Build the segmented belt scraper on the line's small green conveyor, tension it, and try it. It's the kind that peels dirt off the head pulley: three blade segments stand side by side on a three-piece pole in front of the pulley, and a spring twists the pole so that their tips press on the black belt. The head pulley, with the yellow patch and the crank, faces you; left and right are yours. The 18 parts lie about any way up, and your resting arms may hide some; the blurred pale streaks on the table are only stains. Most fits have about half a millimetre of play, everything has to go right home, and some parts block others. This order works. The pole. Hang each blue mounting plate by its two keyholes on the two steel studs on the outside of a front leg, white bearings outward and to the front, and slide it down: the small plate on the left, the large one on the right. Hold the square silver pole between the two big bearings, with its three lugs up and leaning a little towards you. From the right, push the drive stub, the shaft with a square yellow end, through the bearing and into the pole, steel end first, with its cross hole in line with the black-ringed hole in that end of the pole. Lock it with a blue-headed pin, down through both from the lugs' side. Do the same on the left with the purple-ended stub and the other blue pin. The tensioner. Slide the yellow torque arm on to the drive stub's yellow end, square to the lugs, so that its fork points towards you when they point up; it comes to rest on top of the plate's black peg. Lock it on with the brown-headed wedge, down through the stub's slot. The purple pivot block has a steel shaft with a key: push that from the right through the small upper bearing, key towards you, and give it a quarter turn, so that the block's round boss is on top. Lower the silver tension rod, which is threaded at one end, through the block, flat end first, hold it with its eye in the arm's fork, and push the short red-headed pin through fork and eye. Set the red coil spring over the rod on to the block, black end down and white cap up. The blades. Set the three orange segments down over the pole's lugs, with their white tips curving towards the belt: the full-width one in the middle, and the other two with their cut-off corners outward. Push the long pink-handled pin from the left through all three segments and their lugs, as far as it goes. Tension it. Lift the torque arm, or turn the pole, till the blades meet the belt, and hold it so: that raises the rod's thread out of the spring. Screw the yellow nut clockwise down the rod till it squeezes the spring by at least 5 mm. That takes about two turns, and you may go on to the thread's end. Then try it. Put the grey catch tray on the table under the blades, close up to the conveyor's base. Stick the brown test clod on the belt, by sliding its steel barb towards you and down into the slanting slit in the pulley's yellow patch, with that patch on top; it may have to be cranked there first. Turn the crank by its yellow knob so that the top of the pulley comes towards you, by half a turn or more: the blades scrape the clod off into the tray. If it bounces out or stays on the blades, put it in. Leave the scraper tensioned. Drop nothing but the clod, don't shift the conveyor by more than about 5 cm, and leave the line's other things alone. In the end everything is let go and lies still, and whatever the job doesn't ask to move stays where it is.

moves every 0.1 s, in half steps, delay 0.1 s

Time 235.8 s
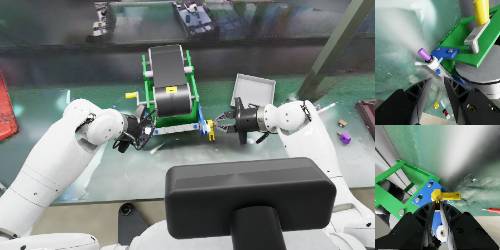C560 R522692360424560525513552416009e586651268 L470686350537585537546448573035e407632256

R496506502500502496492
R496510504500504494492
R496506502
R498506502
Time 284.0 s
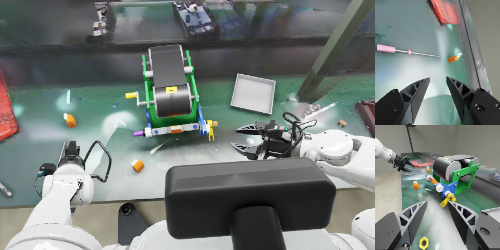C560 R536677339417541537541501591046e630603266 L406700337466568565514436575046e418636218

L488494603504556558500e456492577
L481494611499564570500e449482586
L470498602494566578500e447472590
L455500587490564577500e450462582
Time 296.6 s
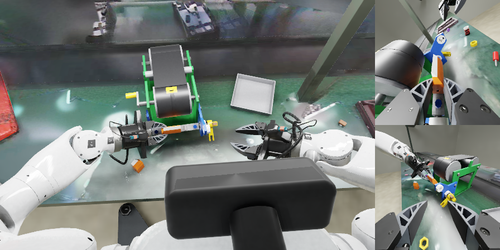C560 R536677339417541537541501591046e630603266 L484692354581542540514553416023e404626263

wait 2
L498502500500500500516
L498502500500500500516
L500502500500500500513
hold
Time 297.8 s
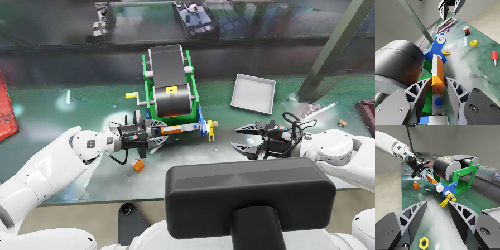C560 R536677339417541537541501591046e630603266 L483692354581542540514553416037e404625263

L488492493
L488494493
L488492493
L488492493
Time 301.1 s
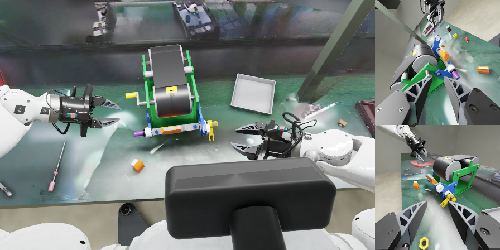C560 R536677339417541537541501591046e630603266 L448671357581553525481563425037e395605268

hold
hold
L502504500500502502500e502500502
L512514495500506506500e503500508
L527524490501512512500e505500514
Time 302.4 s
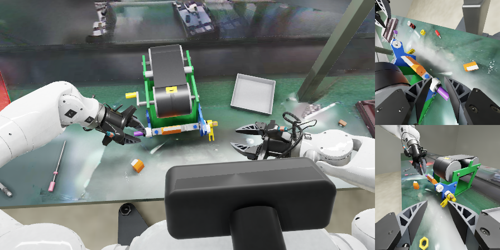C560 R536677339417541537541501591046e630603266 L465692346560580503432552449037e400601279

L524536478523550536500e521468544
L515528483525552534500e523462542
L505524486528554532500e521458540
L499518488528554530500e521454536
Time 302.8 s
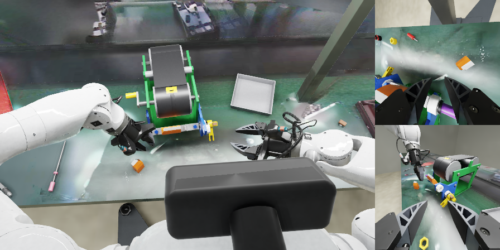C560 R536677339417541537541501591046e630603266 L468700341537593500408537486037e404595288

L493512489526552526500e522452532
L487506489524552524500e520452528
L481502491522550524500e520452524
L483498491519544519500e519456519
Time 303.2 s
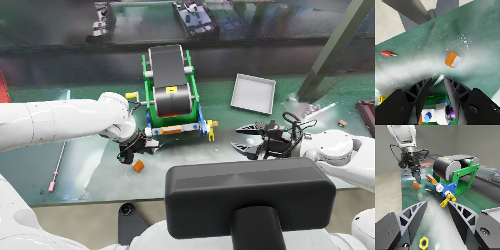C560 R536677339417541537541501591046e630603266 L466704339521598507405518526037e408587293

L481496492515540515500e517458515
L481496492511534513500e515464511
L483494493509528513500e513470509
L486494495507520509500e510478507
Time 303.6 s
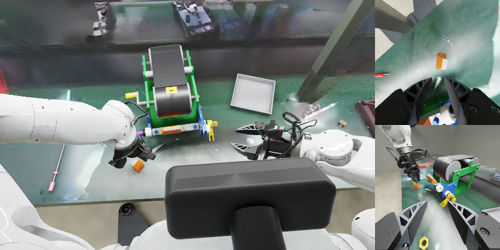C560 R536677339417541537541501591046e630603266 L462704336513598512415504552037e411579296

L492496497504512504500e506486502
L496498500e504494502
hold
hold
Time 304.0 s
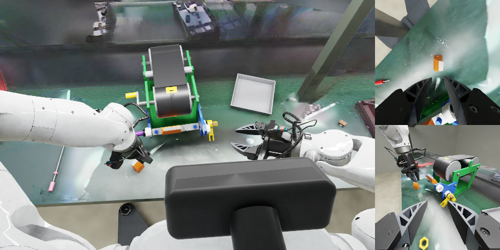C560 R536677339417541537541501591046e630603266 L461703336511598514419501558037e412577297

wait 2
L496510496500502500509
L495518492500502500509
L491524489500502502506
L491522491
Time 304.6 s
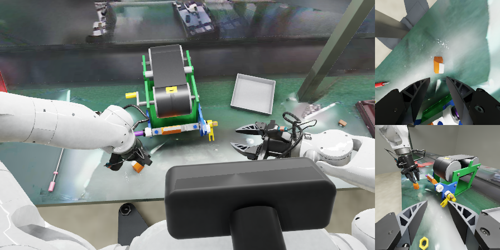C560 R536677339417541537541501591046e630603266 L460705335511598514419501559045e412578297

L493520491
L492516493
L494516496
L494516500
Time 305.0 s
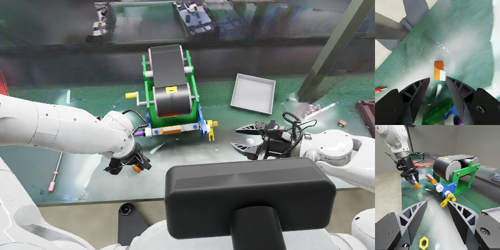C560 R536677339417541537541501591046e630603266 L459708333511598514420500560046e412579297

L494516500500502500500
L496514498
L496512498
L496512498
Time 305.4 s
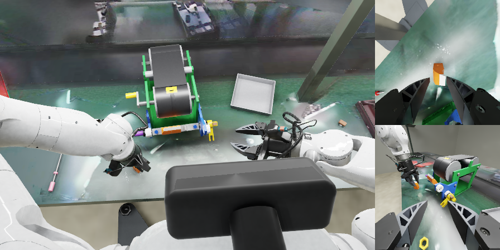C560 R536677339417541537541501591046e630603266 L459711333511598514420501560046e412581298

L496512500
L498510500
L498510500
L500510502
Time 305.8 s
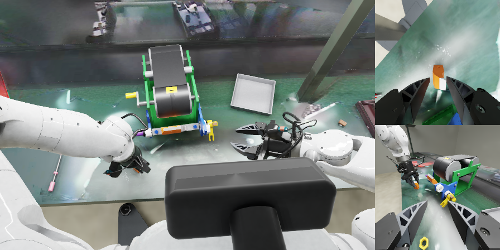C560 R536677339417541537541501591046e630603266 L458713333511598514420500560046e413582298

L500512502
L500510502
L502510502
L502510504
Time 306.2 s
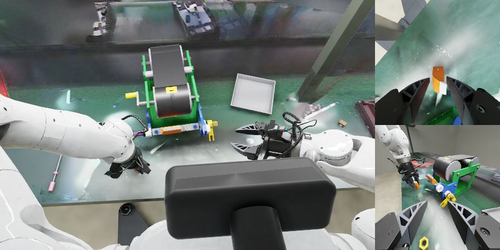C560 R536677339417541537541501591046e630603266 L458715333511598514420500560046e413584299

L502510504
L500506502
hold
hold
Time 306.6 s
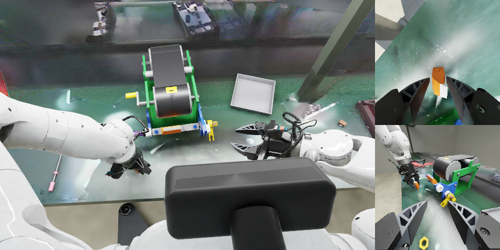C560 R536677339417541537541501591046e630603266 L459716333511598514420500560046e414585300

hold
L500500502500500500460
L500500502500500500460
L500500502500500500467
L500500500500500500478
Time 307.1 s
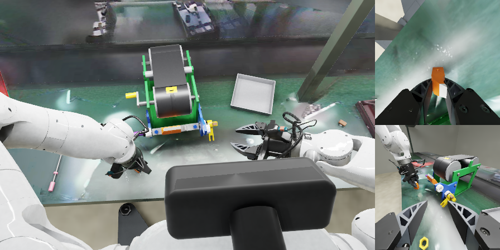C560 R536677339417541537541501591046e630603266 L459716333511598514420500560023e414585300

L500500500500500500478
L500500500500500500478
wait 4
L500488500
L500476500
L500468502
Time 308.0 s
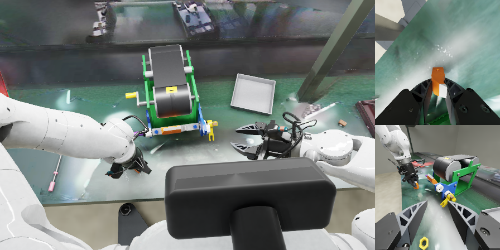C560 R536677339417541537541501591046e630603266 L459715333511598513420501561023e414584299

L498476504
L498476502
L496474500
L498470502
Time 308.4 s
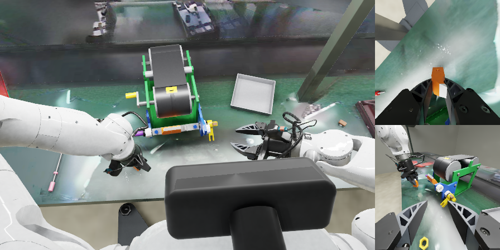C560 R536677339417541537541501591046e630603266 L459710333511598513420501561023e412580298

L498476504
L498488502
L496496500
hold
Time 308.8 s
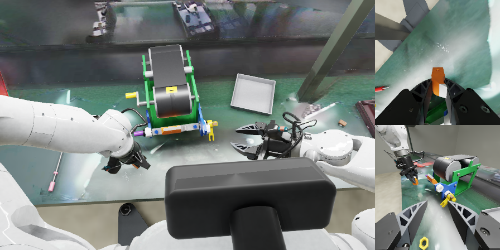C560 R536677339417541537541501591046e630603266 L459706333511598514420501561023e411578296

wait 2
L516496497500506500490e504500504
L567480489500522498490e513504513
L630458478500542494490e526510524
L673438465503558492490e536514531
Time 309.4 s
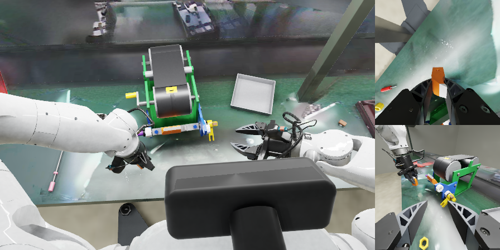C560 R536677339417541537541501591046e630603266 L467703331513598512427501569023e413578298

L688420454507568492490e543518535
L683410448513568493490e545520536
L658410450517560491490e544518529
L624422457517548491490e536516523
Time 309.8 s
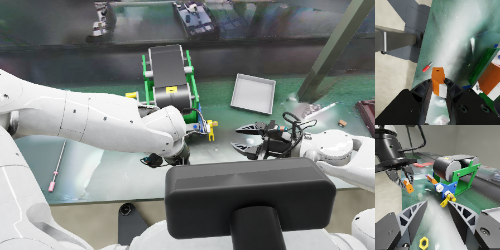C560 R536677339417541537541501591046e630603266 L501687323521597511465497594023e420581304

L576448474510530495490e523512514
L533480486504512498490e512506507
L508496495
hold
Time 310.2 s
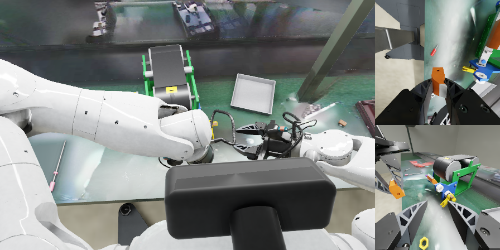C560 R536677339417541537541501591046e630603266 L514678319526596513482491598023e424583307

hold
hold
L499510510504500500490e510496505
L493530542515498507490e533480517
L477550587531498514490e564460527
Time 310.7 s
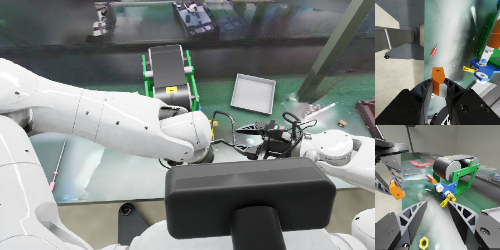C560 R536677339417541537541501591046e630603266 L514680321525595516482489598023e427582308

L458550623545500519490e586444531
L439532648552502524490e591438523
L439506644550502522490e583446514
L456492603535502515490e556464506
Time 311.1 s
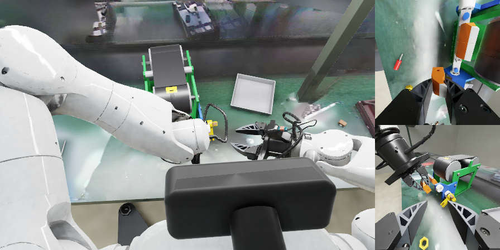C560 R536677339417541537541501591046e630603266 L506688345514589544484458589023e440573312

L481494545515502507490e526484502
L495496512
hold
hold
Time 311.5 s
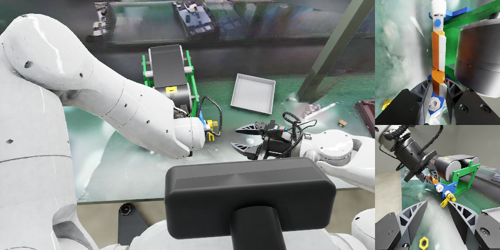C560 R536677339417541537541501591046e630603266 L502687354510584554487448584023e447569313

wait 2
L498502502
L494504502502498502490
L492506501
L496510502
L498510504
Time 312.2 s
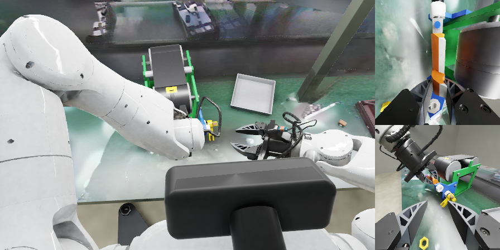C560 R536677339417541537541501591046e630603266 L501688354509583555487447584023e447569313

L500510504
L500510504
L500510504
L498510504
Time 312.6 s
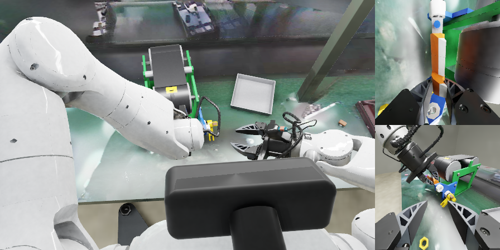C560 R536677339417541537541501591046e630603266 L500689355509583555487446583023e447570313

L500506502
hold
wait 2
L500506502
L500508504
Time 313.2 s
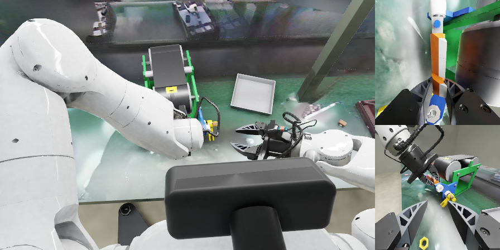C560 R536677339417541537541501591046e630603266 L500690356509583555487447584023e447571314

L500508504
L500508504
L500510504
L500510504
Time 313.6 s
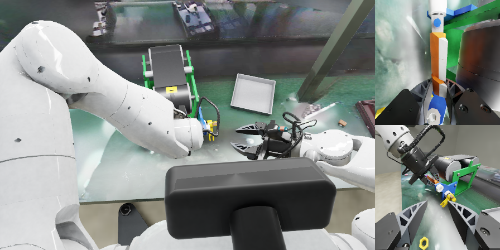C560 R536677339417541537541501591046e630603266 L500692357509583555487447584023e448572314

L500508504
L500508504
L500508504
L500506502
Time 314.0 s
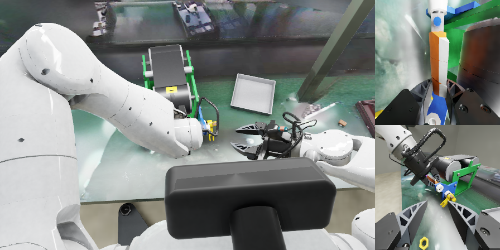C560 R536677339417541537541501591046e630603266 L500693358509583555487447584023e448573314

L500504500
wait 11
L498504500500500500525
L498504500500500500525
L498502500500500500520
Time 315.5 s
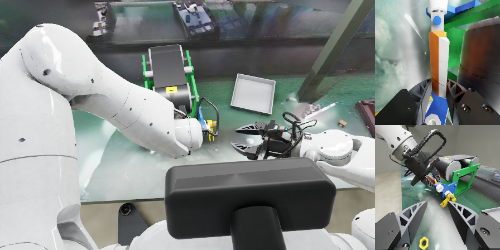C560 R536677339417541537541501591046e630603266 L500693358509583555487447584035e448574314

hold
hold
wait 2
L498490494
L497480488
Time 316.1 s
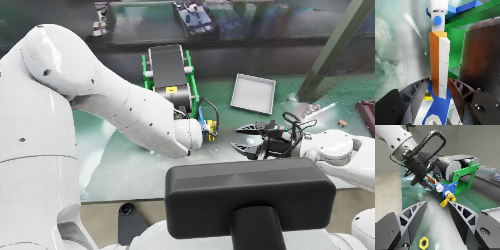C560 R536677339417541537541501591046e630603266 L500693358509583555487447584046e448573314

L499482490
L499480490
L499476486
L499474484
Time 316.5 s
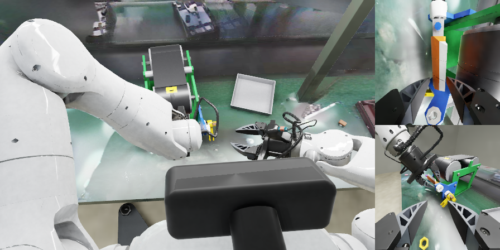C560 R536677339417541537541501591046e630603266 L499690355509583555487447584046e447571313

L499472486
L497472484
L499480490
L500492496
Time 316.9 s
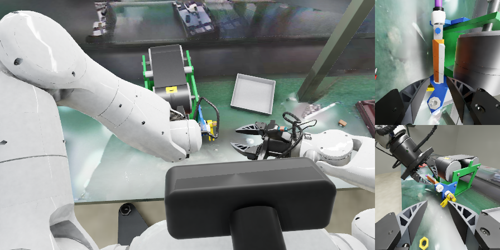C560 R536677339417541537541501591046e630603266 L499685352509583555487447584046e445567312

hold
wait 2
L486492497498494500500e488494495
L451472486496480494500e453480482
L418450472495464488500e413468461
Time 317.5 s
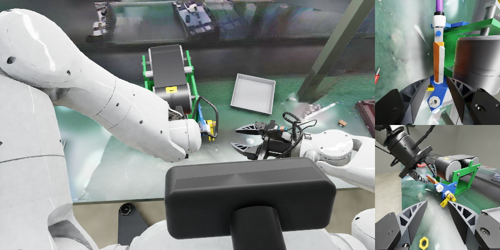C560 R536677339417541537541501591046e630603266 L497683351508584554483448584046e441565310

L405436455491454481500e386464441
L418432444492456477500e383470427
L442440447494464479500e401480428
L467460461497476486500e438490449
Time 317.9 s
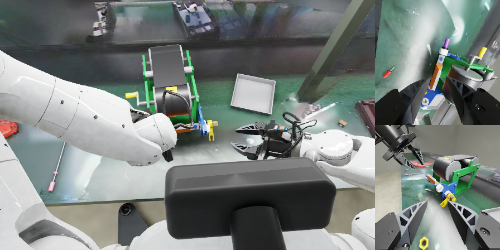C560 R536677339417541537541501591046e630603266 L480672341503586550454456577046e423560300

L487480485500490494500e474496476
L498494498
hold
hold
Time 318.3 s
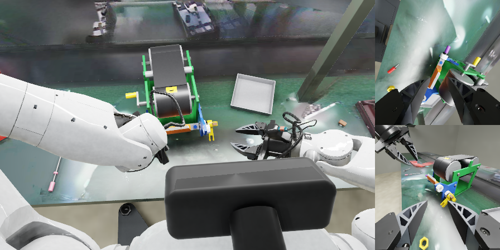C560 R536677339417541537541501591046e630603266 L477668337503587550447459574046e416559295

hold
L498502504498498498500e494504496
L487506517497492492500e479514488
L471514532495482484500e460528477
L448524544496472480500e445542464
L422534550494466475500e434554449
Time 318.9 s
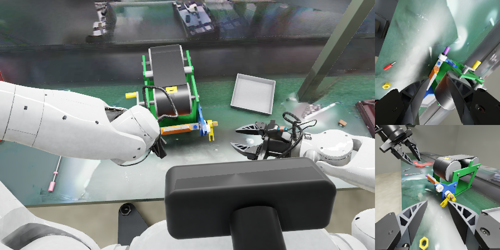C560 R536677339417541537541501591046e630603266 L474670342506587548438465570046e411563291

L392544548492462473500e429560430
L359556537490456475500e428564416
L330570515490452477500e435566403
L309578485490450479500e442564389
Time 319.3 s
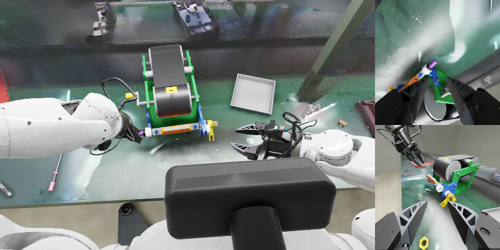C560 R536677339417541537541501591046e630603266 L451679351509589546417482552046e397574277

L295584452487452483500e455556382
L293586420485454487500e467548381
L306582393485456489500e481540386
L329574379487460491500e490530395
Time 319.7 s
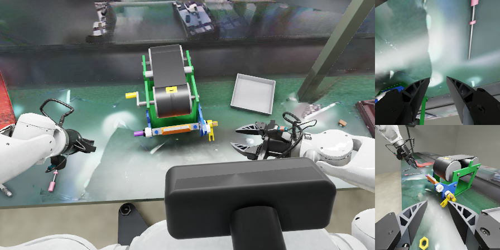C560 R536677339417541537541501591046e630603266 L412695341506591540403496525046e389584255

L359560379488466495500e499520412
L396546392488476497500e501512434
L441526431492486497500e503508458
L478506478498494500500e501504484
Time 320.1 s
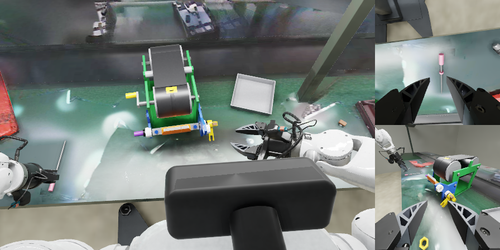C560 R536677339417541537541501591046e630603266 L387706319502594533400500505046e388588239

L496498500
hold
hold
hold
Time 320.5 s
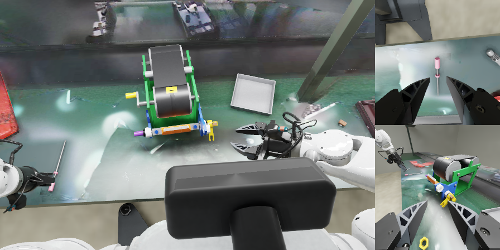C560 R536677339417541537541501591046e630603266 L385706318501594533400500503046e388589238

L502510496500500500491
L501518492500500500491
L499524488500500500494
L499522488
L499520488
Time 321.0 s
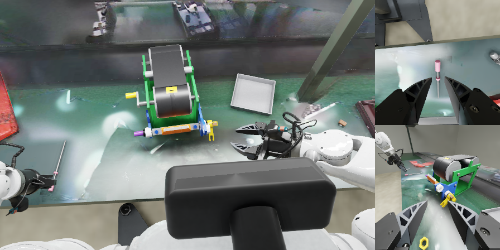C560 R536677339417541537541501591046e630603266 L386709317501594534400500503038e388588239

L499516492
L498516494
L498514496
L498514496
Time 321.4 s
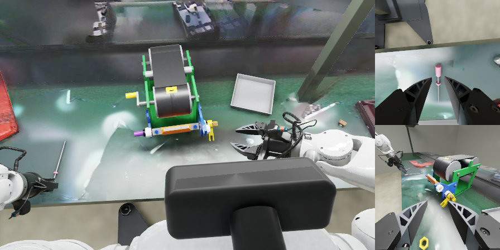C560 R536677339417541537541501591046e630603266 L386712316502594534400501503037e388588242

L498514498
L498512498
L498512498
L498512498
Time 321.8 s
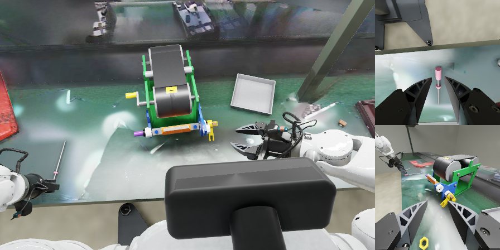C560 R536677339417541537541501591046e630603266 L386714315502594534400501503037e388588245

L498508498
L498508500
L498508502
L498510502
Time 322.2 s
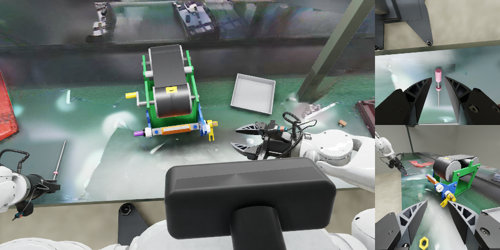C560 R536677339417541537541501591046e630603266 L386716316502594534400501503037e388588247

L498512502
L498512500
L500512500
L500508500
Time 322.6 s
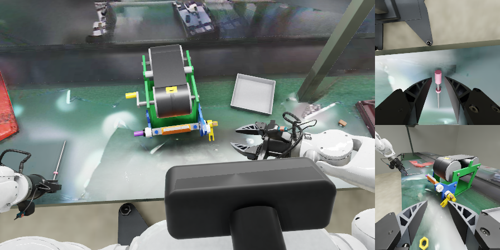C560 R536677339417541537541501591046e630603266 L386718316501594534400500503037e388588250

L498504500
hold
hold
hold
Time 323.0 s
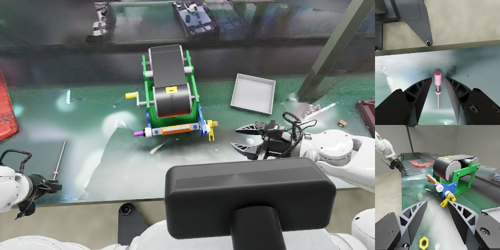C560 R536677339417541537541501591046e630603266 L385718316501594534400500503037e388588251

hold
L500500500500498500462
L500500500500498500462
L500500500500500500476
L502500500500500500488
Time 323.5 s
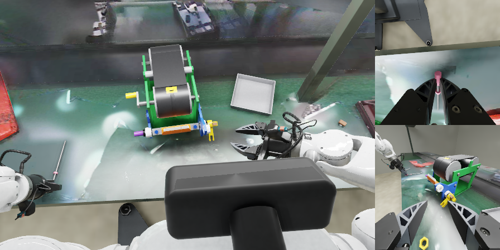C560 R536677339417541537541501591046e630603266 L385718316501594534400500502012e388588251

L502500500500500500488
L502500500500500500488
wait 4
L502488500
L500476500
L496468506
L495474508
